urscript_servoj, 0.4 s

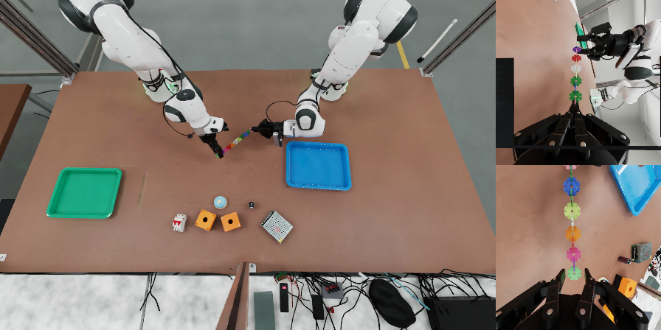R joints 15 16 22 -134 -31 171 -65, 455 -132 115, 31 25 -92, 69 61 40, 45. L joints -21 24 -17 -137 -107 122 87, 311 47 106, -17 -94 -30, -30 -24 92, 2. Camera 848 29 1043, -34 -1 -94, 0 100 -1
servoj([0.2645, 0.2780, 0.3828, -2.3330, -0.5375, 2.9837, -1.1400]) # right
rq_move(126) # right
servoj([-0.3705, 0.4200, -0.2905, -2.3919, -1.8646, 2.1234, 1.5173]) # left
rq_move(249) # left

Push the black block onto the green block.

servoj([0.1629, 0.2120, 0.4232, -2.4082, -0.4298, 2.9695, -1.1483]) # right
rq_move(127) # right
servoj([-0.3705, 0.4200, -0.2904, -2.3919, -1.8646, 2.1234, 1.5162]) # left
rq_move(255) # left
